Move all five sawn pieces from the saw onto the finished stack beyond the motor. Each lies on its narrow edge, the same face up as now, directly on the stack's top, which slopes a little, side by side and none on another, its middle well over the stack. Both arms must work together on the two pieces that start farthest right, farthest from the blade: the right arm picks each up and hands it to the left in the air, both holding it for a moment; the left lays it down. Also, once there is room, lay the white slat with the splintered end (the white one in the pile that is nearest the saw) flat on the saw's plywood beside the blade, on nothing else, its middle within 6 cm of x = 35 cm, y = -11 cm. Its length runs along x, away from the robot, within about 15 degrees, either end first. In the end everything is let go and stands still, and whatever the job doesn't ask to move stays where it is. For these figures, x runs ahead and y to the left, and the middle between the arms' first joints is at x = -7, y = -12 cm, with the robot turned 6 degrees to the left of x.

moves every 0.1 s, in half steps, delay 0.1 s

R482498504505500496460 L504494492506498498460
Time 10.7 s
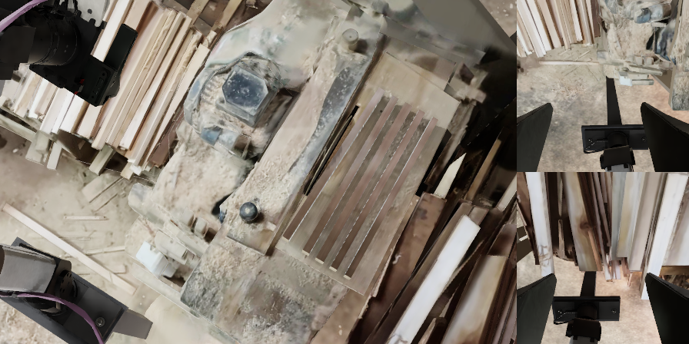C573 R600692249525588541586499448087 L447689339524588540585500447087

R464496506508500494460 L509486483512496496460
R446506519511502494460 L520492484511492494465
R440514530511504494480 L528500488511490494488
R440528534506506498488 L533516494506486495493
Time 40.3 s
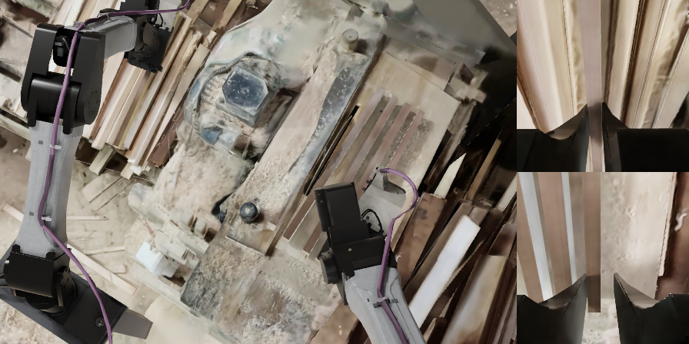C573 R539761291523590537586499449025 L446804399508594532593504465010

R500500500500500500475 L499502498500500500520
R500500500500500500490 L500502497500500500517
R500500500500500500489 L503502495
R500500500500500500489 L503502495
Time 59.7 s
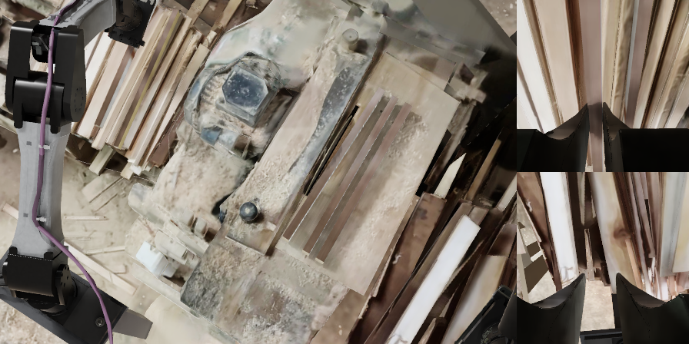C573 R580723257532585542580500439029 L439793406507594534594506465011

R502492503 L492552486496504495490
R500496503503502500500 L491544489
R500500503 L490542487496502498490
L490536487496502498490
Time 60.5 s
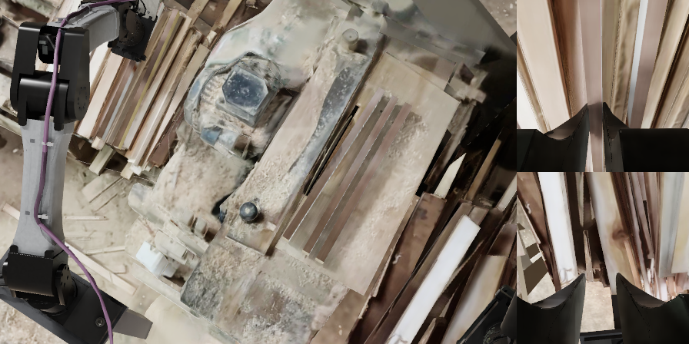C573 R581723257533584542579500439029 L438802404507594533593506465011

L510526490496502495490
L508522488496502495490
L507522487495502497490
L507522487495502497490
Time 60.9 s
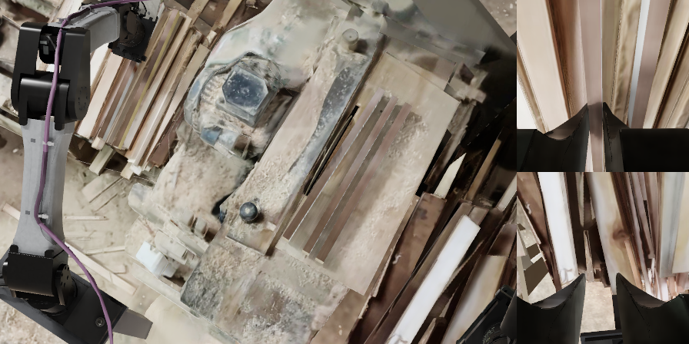C573 R581723257533585542579500439029 L438803404507594534593506465011

L507522487495502497490
L507522487495502497490
L507522487495502497490
L507522487495502497490
L507522487493502495490
L507522487493502495490
L506522488495502497490
L506522488495502497490
L506522488495502497490
L506520488495502497490
L506522488495502497490
L506520488495502497490
L506520488495502497490
L506520488495502497490
L506520488495502497490
L506522488495502497490
L502510493497500500520
L499500498500500500520
L503456520509500498516
L512406541519502495500
L519378531518504491500
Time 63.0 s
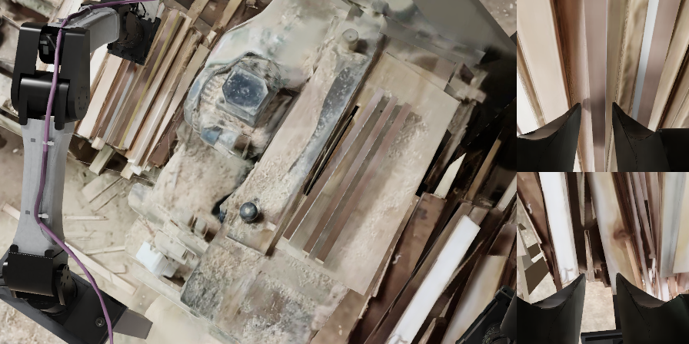C573 R580723257532585542579501439029 L437804404506594534594507465030

L525350519517504489500
L523362523517504489500
L520356515517504489500
L515358493512504493500
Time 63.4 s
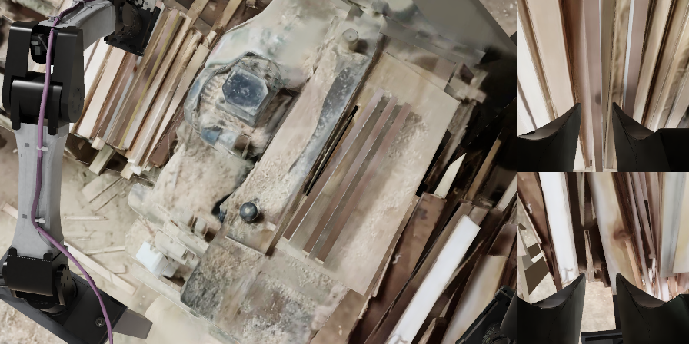C573 R580723257532585542579501439029 L439792404509593536593505464030

L514344479509504493500
L518324484514504492500
L517356499517504492500
L521360491517504492500
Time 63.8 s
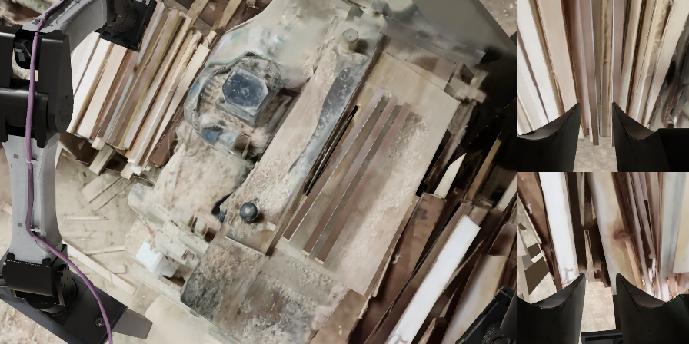C573 R580723257532585542579501439029 L440776399511593535593503463030

L524364469511504494500
L530354448509502495500
L537338453516502495500
L551342442516500495500
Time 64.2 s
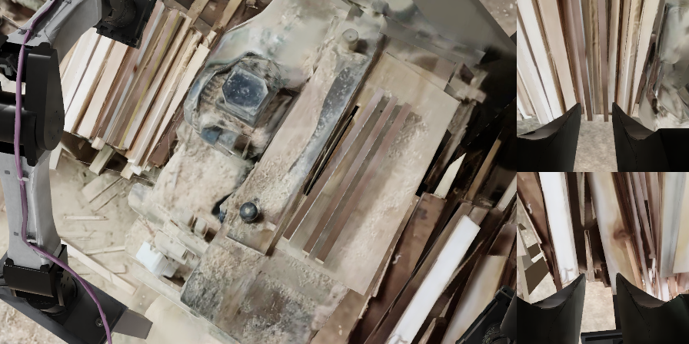C573 R580723257532585542579501439029 L444762392512593534592502461030

L559358430513500494500
L559388430512500496500
L554412437512498496500
L547426443510496497500
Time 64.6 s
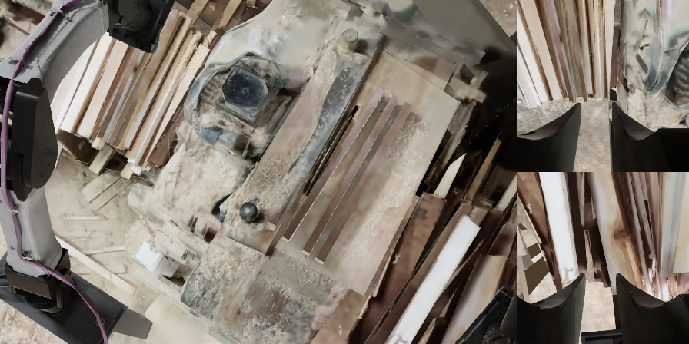C573 R580723257532585542579501439029 L455746380516592536590501457030

L526440459509494498500
L530442461510494497500
L535446454510494497500
L548444444510496497500
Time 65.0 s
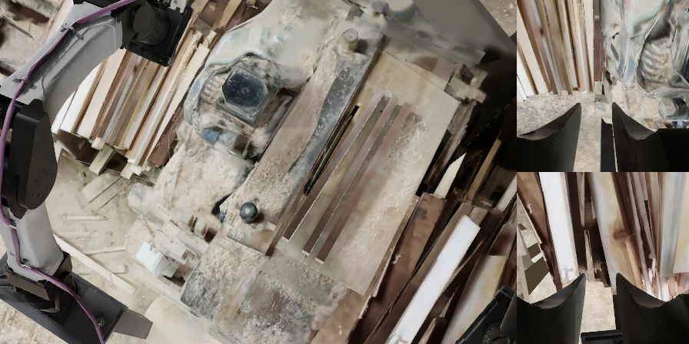C573 R580723257532585542579501439029 L463743372517592535590500456030

L533446461512496496500
L534448465513494494500
L541452462512494493500
L552452459514494492500
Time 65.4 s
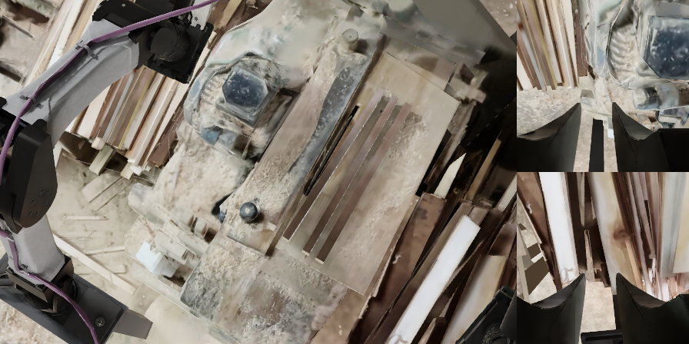C573 R580723257532585542579501439029 L471741364518592535589499455030

L557452452512496493500
L550454447511494494500
L543456448509494495500
L546462451508492497500
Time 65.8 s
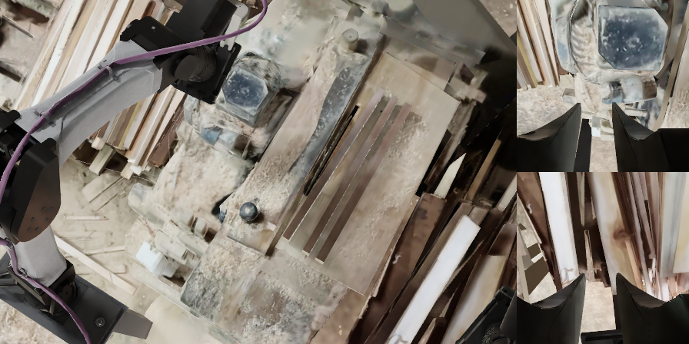C573 R580723257532585542579501439029 L482740355520592535588498453030

L553466458508492497500
L557468462509492495500
L561466464509492495500
L561466464508492494500
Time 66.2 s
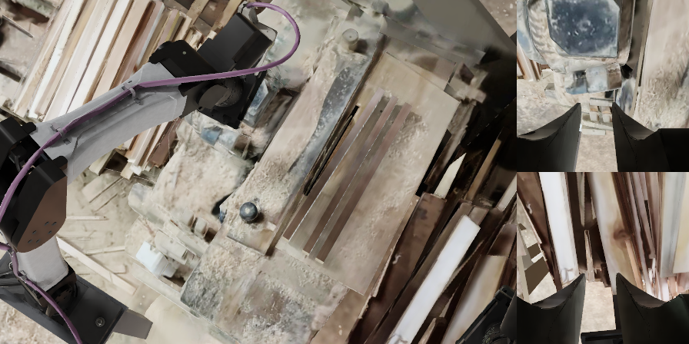C573 R580723257532585542579501439029 L492741345520592533588498452030

L561462467509492493500
L562460466511494491500
L565460463511494491500
L566460461509494493500
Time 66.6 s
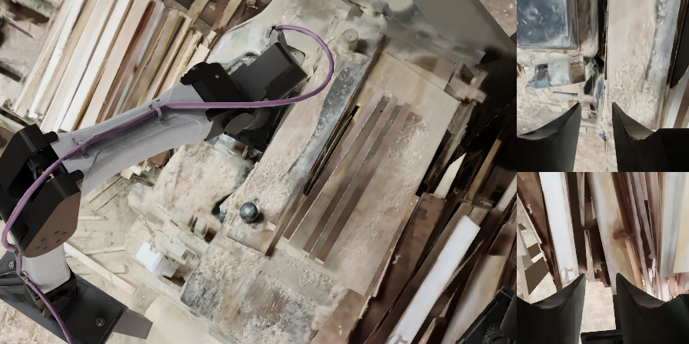C573 R580723257532585542579501439029 L502741336521592533587498451030

L566462461509492493500
L567460462510492490500
L568460464510492490500
L549460479508492491500
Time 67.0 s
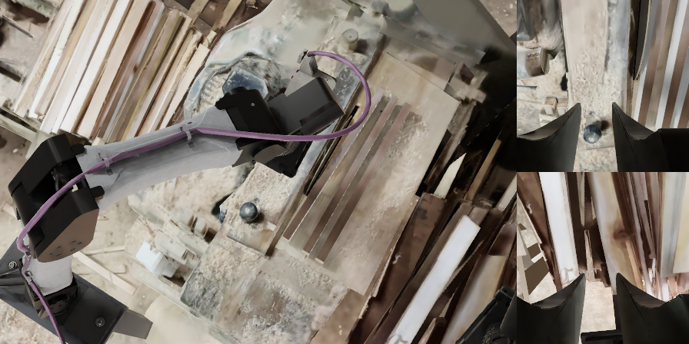C573 R580723257532585542579501439029 L513740326522592533587497450030

L549464479508492491500
L556466474508492491500
L567470462510494490500
L551470475510496490500
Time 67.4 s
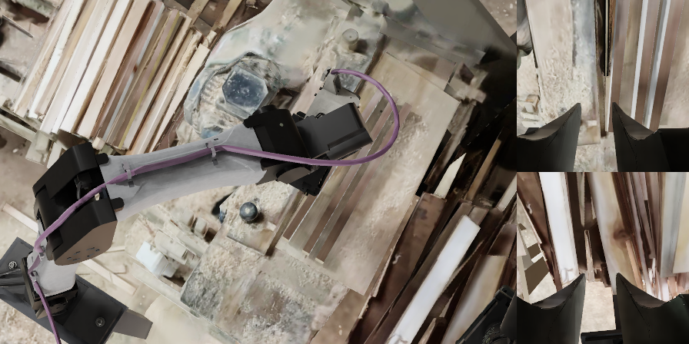C573 R580723257532585542579501439029 L522740319522592533587497450030

L546482481510494490500
L548490487508494488500
L552496492510492487500
L538502493508494491500
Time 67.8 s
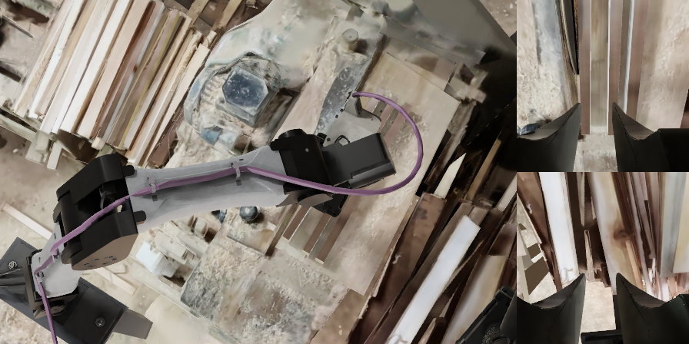C573 R580723257532585542579501439029 L529744313523591533587496450030

L521500501507494492500
L510496510508494494500
L502498512506496495500
L493506508507496499500
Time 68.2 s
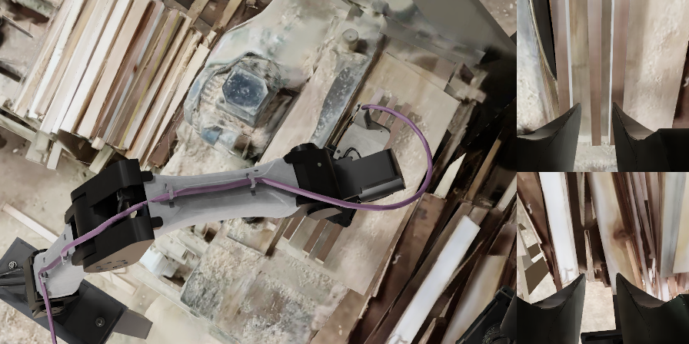C573 R580723257532585542579501439029 L533748311525591534587494451030

L492506506506496501500
L495500507506498501500
L496498508507498499500
L497500510506498498500
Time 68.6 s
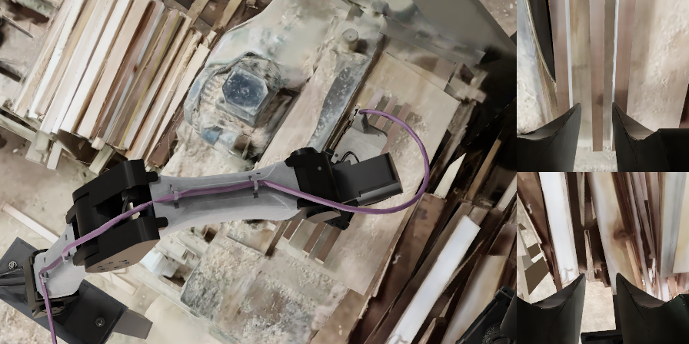C573 R580723257532585542579501439029 L532751310524591534587495451030

L497502510506498498500
L497498510507498499500
L497492510507498499500
L497486510506498498500
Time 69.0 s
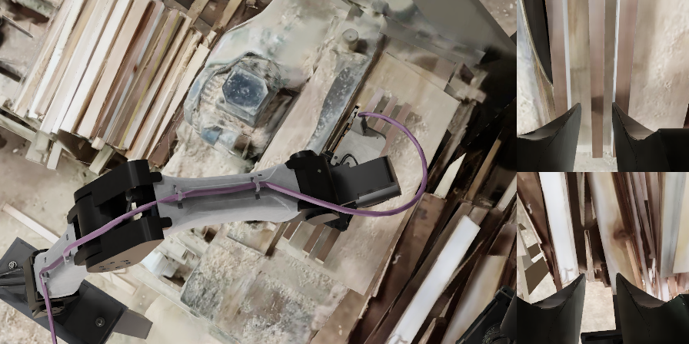C573 R580723257532585542579501439029 L532754310524591534587495451030

L497484510506498498500
L497484510506498498500
L497482510506498498500
L497482510506498498500
L497482510506498498500
L497482510506498498500
L497482510506498498500
L497482510506498498500
L499482508
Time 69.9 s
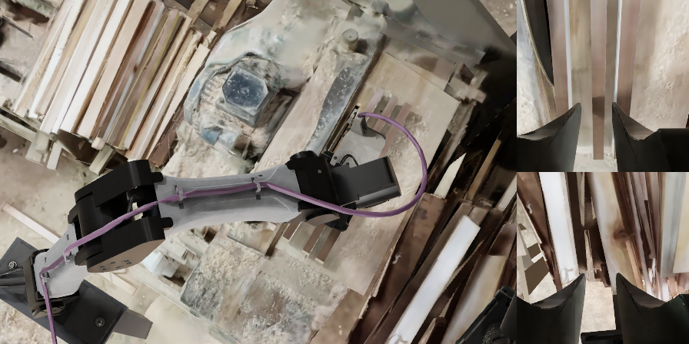C573 R580723257532585542579501439029 L532754311524591535587496451030

L499484506
L501484504
L500484503
L500484503
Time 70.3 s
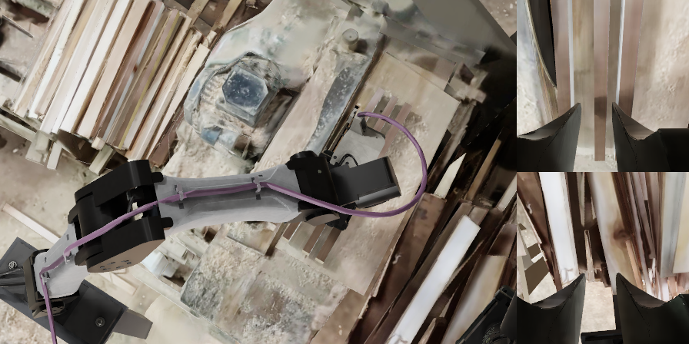C573 R580723257532585542579501439029 L532754311523590536587497452030

L501484502
L501484502
L501484502
L501484502
L501484502
L501484502
L501484502
L501484502
L501484502
L501486502
L501490502
hold
L501502494498502501494
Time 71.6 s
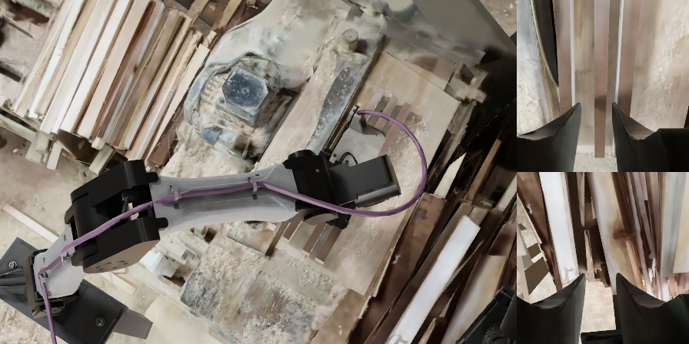C573 R580723257532585542579501439029 L532752311524590537587496452030

L501504489498506501494
L505506483496510501500
L505506481494510502500
L504504489498506501500
